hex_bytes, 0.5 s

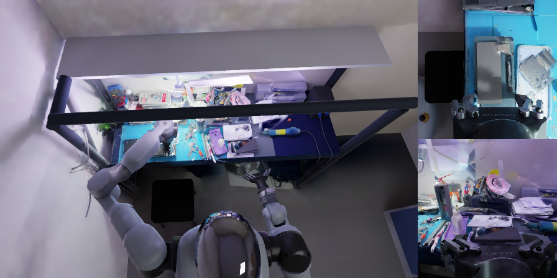R 228 1181 418, -21 28 94, 98 3 21, 102. L -238 1262 519, -13 99 4, -5 -5 100, 78. Camera 1302, 0 91 42, 100 0 0

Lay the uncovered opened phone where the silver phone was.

8008008008008008000007C97CA8D7800800800A35
